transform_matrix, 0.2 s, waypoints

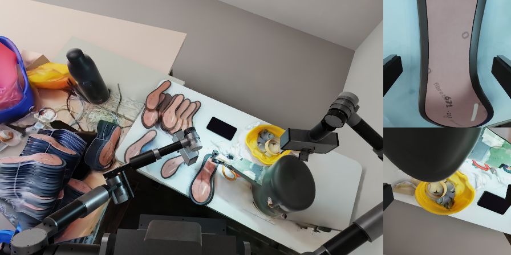R 391 -395 426, 1 0 -100, 4 100 0, 82. L 462 22 43, -8 12 -99, -83 -56 0, 64. Camera 67 -25 1356, 39 1 -92, 6 -100 2
right matrix: -0.999 0.038 0.009 0.391 0.038 0.999 -0.001 -0.395 -0.009 -0.001 -1.000 0.426; gripper: 0.082
left matrix: 0.558 -0.827 -0.077 0.462 -0.818 -0.563 0.116 0.022 -0.139 -0.002 -0.990 0.043; gripper: 0.064

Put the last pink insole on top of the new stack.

right matrix: -0.999 0.038 0.008 0.391 0.038 0.999 -0.001 -0.395 -0.008 0.000 -1.000 0.426
left matrix: 0.558 -0.826 -0.077 0.461 -0.818 -0.563 0.120 0.024 -0.143 -0.004 -0.990 0.030
